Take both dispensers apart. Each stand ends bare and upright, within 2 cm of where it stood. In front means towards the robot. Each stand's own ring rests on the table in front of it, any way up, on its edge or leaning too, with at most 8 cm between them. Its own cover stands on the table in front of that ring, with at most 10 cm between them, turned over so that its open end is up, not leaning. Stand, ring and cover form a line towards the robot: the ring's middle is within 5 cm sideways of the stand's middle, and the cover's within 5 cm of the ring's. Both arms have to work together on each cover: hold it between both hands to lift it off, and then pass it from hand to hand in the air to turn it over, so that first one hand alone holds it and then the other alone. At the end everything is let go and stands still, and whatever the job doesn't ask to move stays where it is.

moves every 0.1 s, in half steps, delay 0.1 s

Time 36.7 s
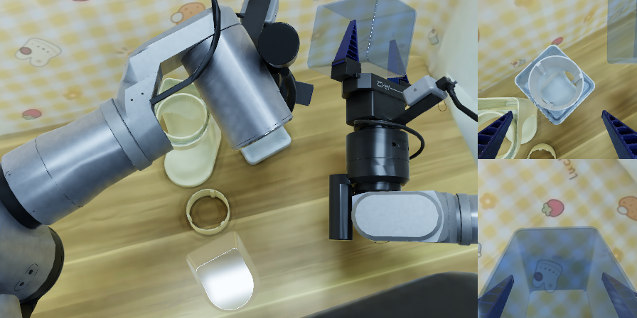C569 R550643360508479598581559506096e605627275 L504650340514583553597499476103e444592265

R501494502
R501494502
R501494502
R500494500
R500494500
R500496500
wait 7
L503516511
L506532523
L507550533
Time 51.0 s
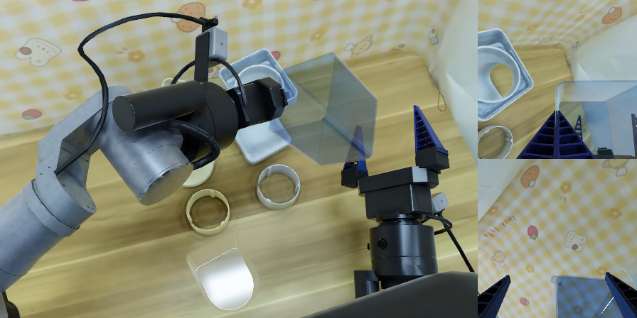C569 R554653327505494600443582508103e615637245 L515648333562555556572432487002e424615251

R528512496502506486500 L478538456511510526499
R522510496501504490500 L482536461506510521499
R520506497503504490500 L490532462507510519499
R524506497503504488500 L486542454511512526499
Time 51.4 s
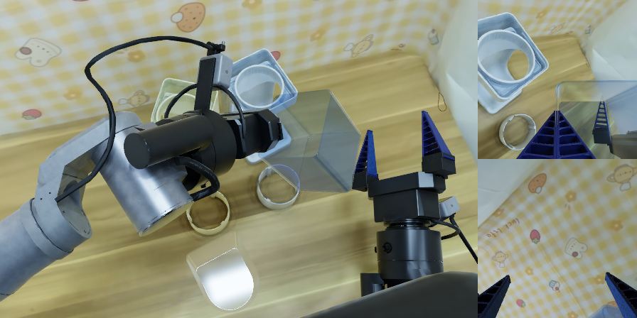C569 R559655326508492599450586511103e616637242 L511655325556561556581447477002e420615248

R520506497501504490500 L493536460507510519499
R507496498 L507534460506512516499
R500490500 L517540455511514520499
R500490500 L522540454508514517499e512528495
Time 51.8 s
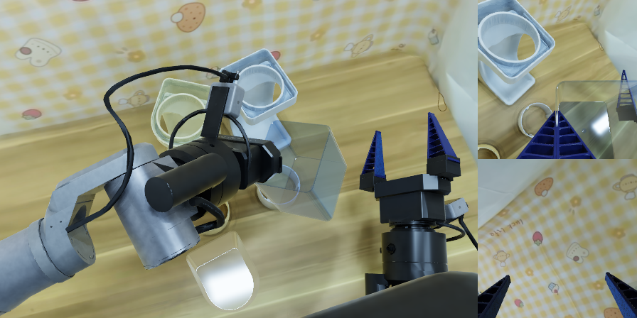C569 R561655326509491599454588512103e617636241 L511662318551565556586460468002e419616246

R500490500 L524540453508514517499
R499488502 L524542455511516520499
R499488502 L526540453508516517499
R498488501 L523540457508514517499
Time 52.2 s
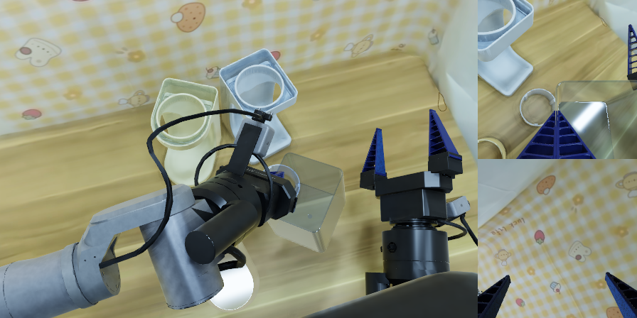C569 R561653326509491599454588512103e617636242 L515671309548568555586474456002e422621246

R498486501502502501500e498504493 L525546451508516521499
R498486501e498504493 L524540453507514519499
R496488499 L522540454509514517499
R496488499 L522546452511516520499
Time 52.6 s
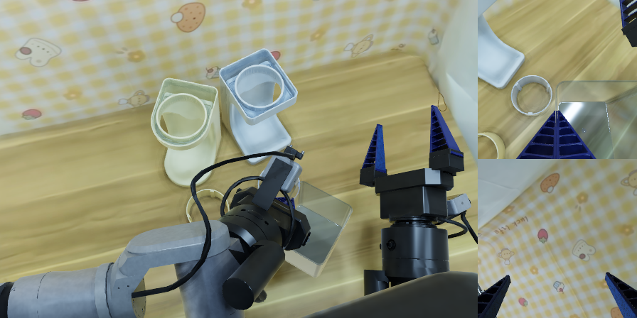C569 R560650326510490599454588513103e617636241 L519679300544571556584490447002e427626246

R498490499 L521540458506514514499
R500494500 L513534479502506507499e514526487
R500496500 L503538490e509528482
L502536494
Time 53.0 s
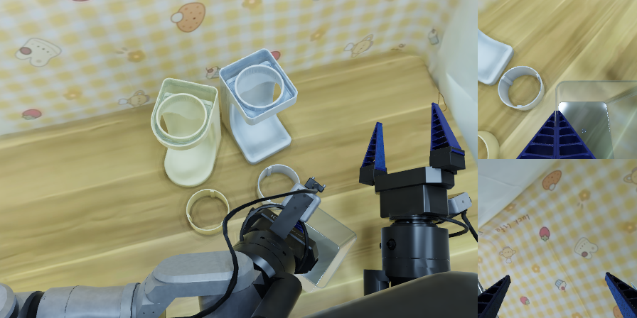C569 R560648326510490599454588513103e617636241 L523687294542572556580500441002e430630245

R500498500 L501528498
L502514501500502500529
L501506498499502502529
L497484497499500502520
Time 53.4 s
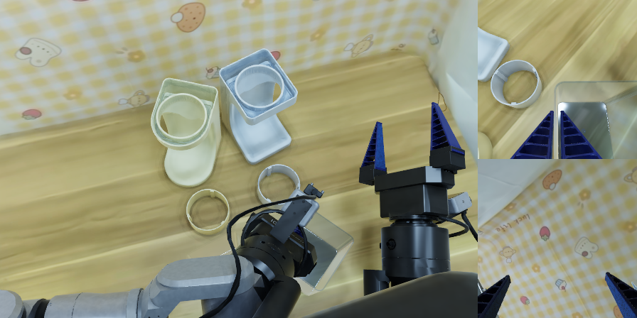C569 R559648326510490599454588513103e617636241 L523691294542572555580499440018e431632244

L497462495
L498444501
L497446503
L496452505e494488507
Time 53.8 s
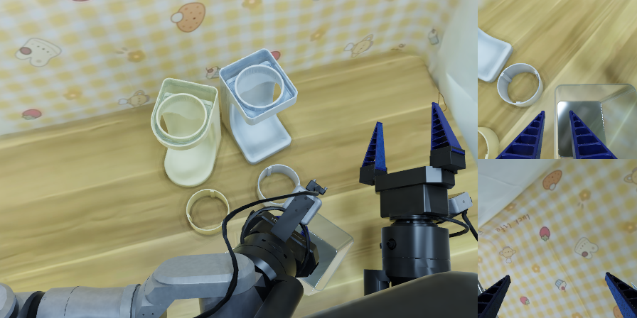C569 R560648326510490599454588513103e617636241 L522684293541573555580500440030e430630246

L497464503e497494503
L496472505501500498531
L496478507500500500531
L498480508502500501518
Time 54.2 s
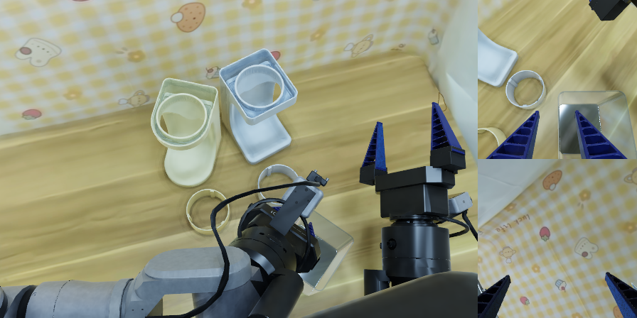C569 R560648326510490599454588513103e617636241 L522677294542572555580499440050e429627247

L498484506
L497486503
L496488505
L498486506
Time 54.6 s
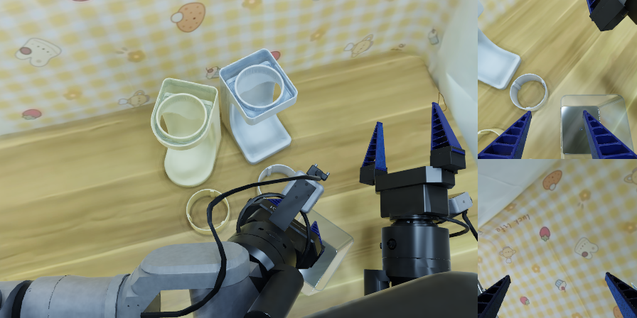C569 R560648326510490599454588513103e617636241 L521673295542572556580500440060e429626248

L497488503
L497492503
hold
hold
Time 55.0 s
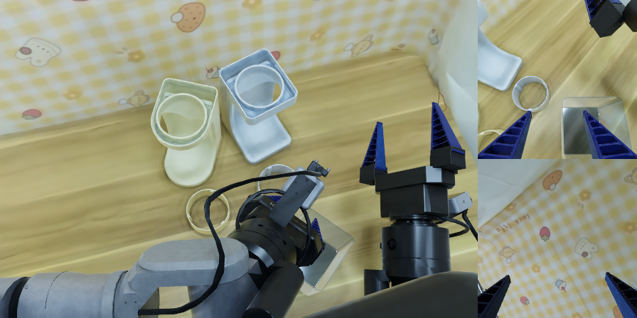C569 R560648326510490599454588513103e617636241 L521671295542572556580500440060e429625249

hold
hold
hold
hold
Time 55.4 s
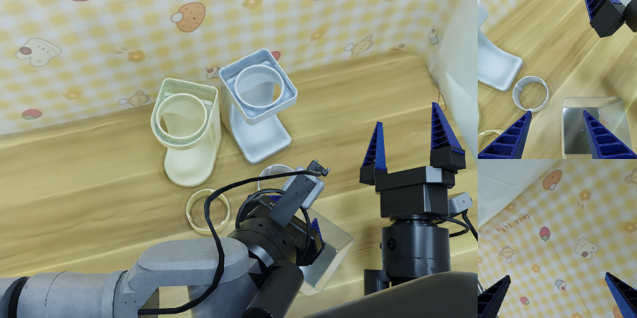C569 R560648326510490599454588513103e617636241 L521671295542572556580500440060e429625249

hold
hold
hold
hold
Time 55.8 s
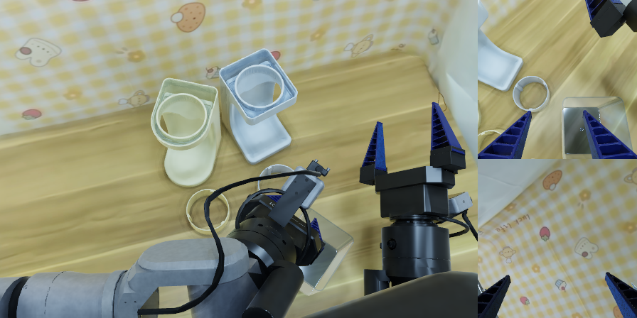C569 R560648326510490599454588513103e617636241 L521671295542572556580500440060e429625249

hold
hold
hold
hold
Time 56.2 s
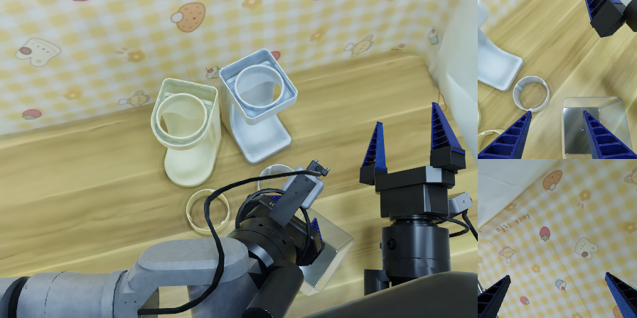C569 R560648326510490599454588513103e617636241 L521671295542572556580500440060e429625249

done
